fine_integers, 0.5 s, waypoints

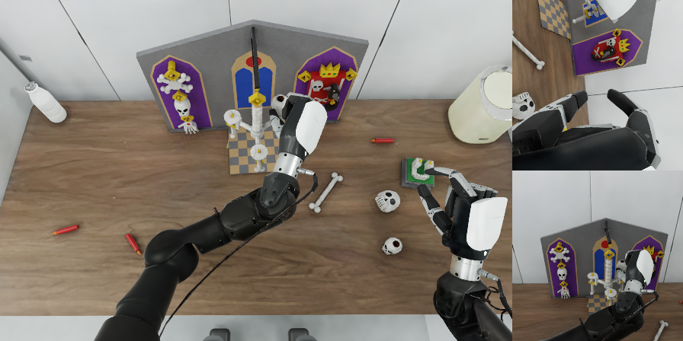R 396 -321 248, 83 41 -37, 45 -11 89, 24, tips -9 132 178, -6 177 172, -12 129 110, -34 125 105, -51 127 109. L 591 -58 211, 73 49 -49, 62 -77 15, 35, tips 54 128 170, 49 184 164, 41 131 105, 62 128 97, 78 128 96. Camera 149 0 849, 41 0 -91, -1 -100 0
39608,-32131,24817,14844,17408,14296,2426,-856,13229,17767,-551,17742,17189,-1226,12904,11045,-3410,12528,10500,-5079,12697,10889,59093,-5821,21056,-23579,-9539,-14619,3485,5393,12781,17028,4949,18437,16383,4055,13134,10502,6211,12804,9702,7793,12805,9585

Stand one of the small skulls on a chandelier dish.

39618,-32149,24820,14852,17403,14292,2987,-848,13270,17755,-548,17728,17185,-1226,12904,11034,-3410,12528,10500,-5079,12697,10889,58825,-5944,19860,-23537,-9120,-14594,0,5405,12727,17037,4948,18434,16383,4055,13134,10502,6210,12804,9702,7793,12805,9584
